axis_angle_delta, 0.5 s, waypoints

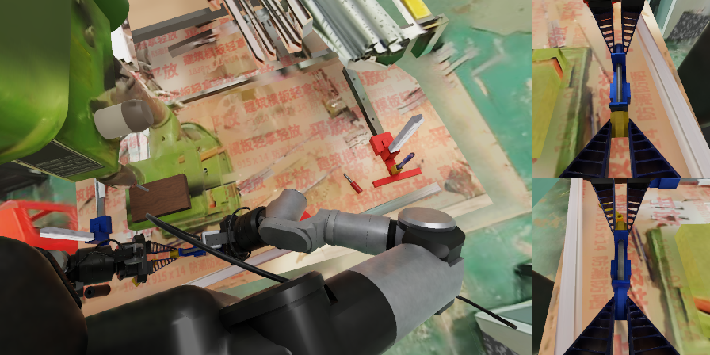R 191 -43 55, 7 76 -64, 100 -9 0, 16. L 205 75 55, -10 -79 -60, -99 12 0, 21. Camera 74 -247 843, 31 1 -95, -31 -94 -11

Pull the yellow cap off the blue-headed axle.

right position: 0.0 -0.6 -0.1; rotation: -0.86 0.48 -0.17 0.2; gripper: 0.0
left position: 0.3 2.1 -0.2; rotation: 0.20 0.58 0.79 0.6; gripper: 0.0
